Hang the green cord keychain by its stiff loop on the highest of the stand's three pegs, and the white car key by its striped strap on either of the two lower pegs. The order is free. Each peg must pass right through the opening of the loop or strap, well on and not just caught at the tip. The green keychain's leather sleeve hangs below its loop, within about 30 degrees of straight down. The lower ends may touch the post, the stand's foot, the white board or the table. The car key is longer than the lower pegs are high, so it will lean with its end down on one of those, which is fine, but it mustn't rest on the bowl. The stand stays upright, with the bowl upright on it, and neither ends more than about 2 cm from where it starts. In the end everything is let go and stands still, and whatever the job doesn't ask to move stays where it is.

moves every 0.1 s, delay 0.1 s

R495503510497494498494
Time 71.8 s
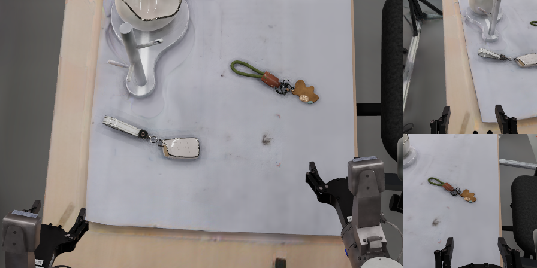C576 R558747299491559580599500511070e564693166 L441745280514558580598500483070e419673153

R490505519493488496494
R489503527493485494490
R489502529494484494493
R489503528494484494490
R490502529493485493494
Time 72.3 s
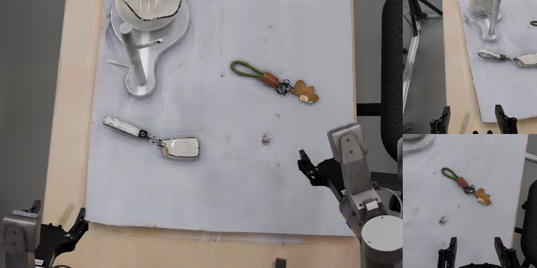C576 R553750306480569570595497530059e575698180 L441745280514558580598500483070e419673153

R490503529493485493491
R490502530494484494493
R490503530493485494492
R490504532493485493495
R488503535494485494500
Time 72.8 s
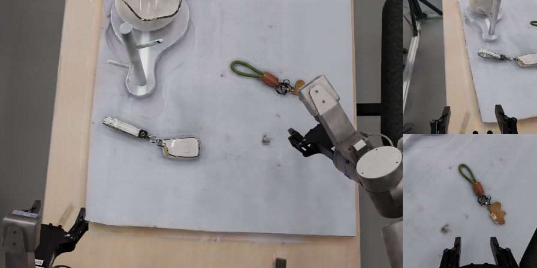C576 R545754319469581549581495558045e587698209 L441745280514558580598500483070e419673153

R489504537493485494500
R489503536494486494500
R491501533496489494500
R490501526496491496500
R493500516498495498500
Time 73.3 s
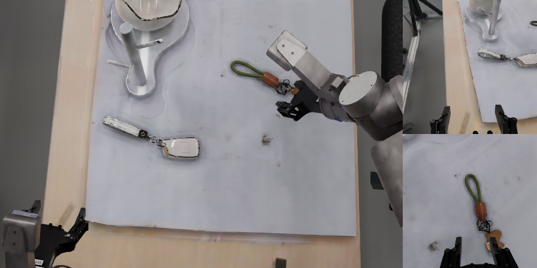C576 R540757333467589531565497576044e588691236 L441745280514558580598500483070e419673153

R495500514499496498500
R494502511498495498500
R494501512498495498500
R496500511498496499500
R496500509498496499500
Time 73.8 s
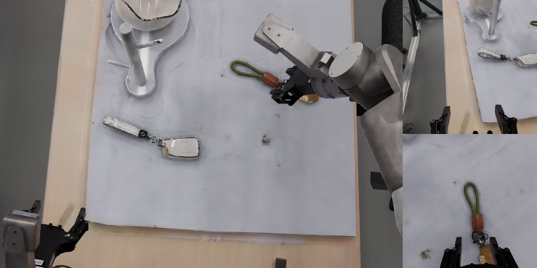C576 R537758339467591525558499581044e584687246 L441745280514558580598500483070e419673153

R497500507
R496500507500498499500
R497501506499497499500
R496500507499497499500
R498499506
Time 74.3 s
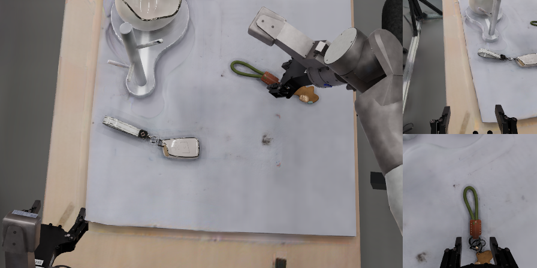C576 R536759342467592521554500584044e581685251 L441745280514558580598500483070e419673153

R498499503
hold
hold
hold
R498502501
R498505501
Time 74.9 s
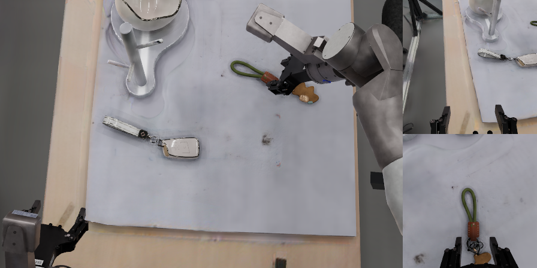C576 R536759343468592521554500584044e580684253 L441745280514558580598500483070e419673153

R498507501
R499506501
R498506501
R499506502
R498506501
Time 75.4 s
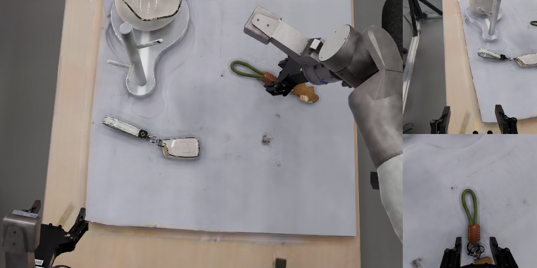C576 R535762343468592521553500584044e578684254 L441745280514558580598500483070e419673153

R499505501
R498506501
R499507502
R498506502
R498505501
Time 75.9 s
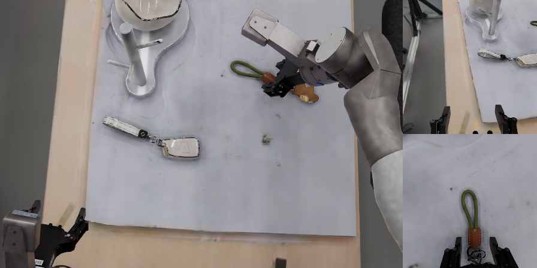C576 R534765344468592521554500584044e575684254 L441745280514558580598500483070e419673153

R498505501
R498506501
R498507502
R498505502
R499504501
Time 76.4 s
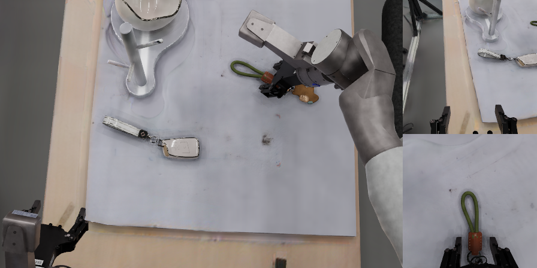C576 R533768344468592521553500584044e573684255 L441745280514558580598500483070e419673153

R499504501
R499503501500500500460
R500501501500500500460
R500500500500500500469
R500500500500499500482
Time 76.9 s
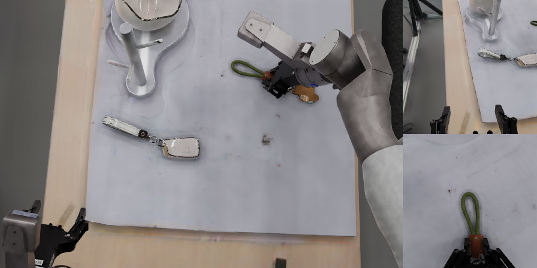C576 R533769345468592521554500584018e572684256 L441745280514558580598500483070e419673153

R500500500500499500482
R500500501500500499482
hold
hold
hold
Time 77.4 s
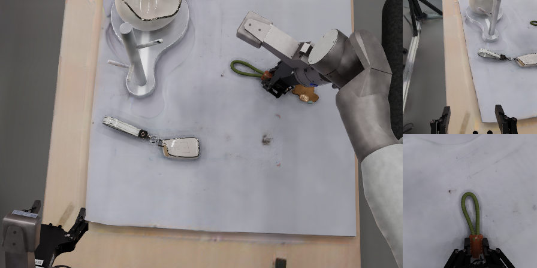C576 R533769345468593520553500585018e572684256 L441745280514558580598500483070e419673153

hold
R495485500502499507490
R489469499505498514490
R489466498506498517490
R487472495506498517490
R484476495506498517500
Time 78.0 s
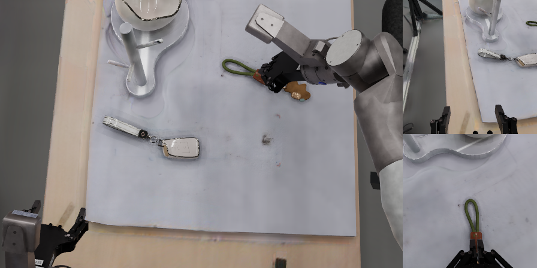C576 R527758345451583526550503586001e578686251 L441745280514558580598500483070e419673153

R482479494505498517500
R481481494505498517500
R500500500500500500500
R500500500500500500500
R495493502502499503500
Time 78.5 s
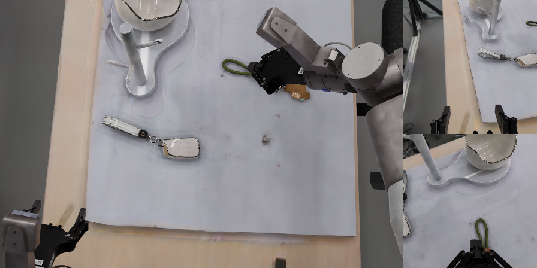C576 R521751344436571529547506588000e580689246 L441745280514558580598500483070e419673153

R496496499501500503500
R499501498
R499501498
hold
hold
